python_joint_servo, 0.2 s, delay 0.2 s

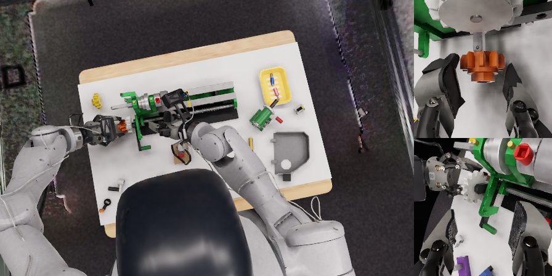R joints -81 -83 63 -99 -47 8 46, 410 50 158, 50 68 -54, 31 -72 -62, 57. L joints 32 -56 9 -41 81 -24 46, 443 190 41, 18 -78 -60, -95 3 -32, 42. Camera 155 -49 1361, 14 -3 -99, -20 -98 0
right.servo_j([-1.416, -1.445, 1.095, -1.734, -0.819, 0.139, 0.802])
right.gripper.move(0.057)
left.servo_j([0.552, -0.982, 0.159, -0.717, 1.419, -0.416, 0.803])
left.gripper.move(0.042)

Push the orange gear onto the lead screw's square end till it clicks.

right.gripper.move(0.058)
left.servo_j([0.549, -0.978, 0.155, -0.747, 1.409, -0.413, 0.775])
left.gripper.move(0.000)
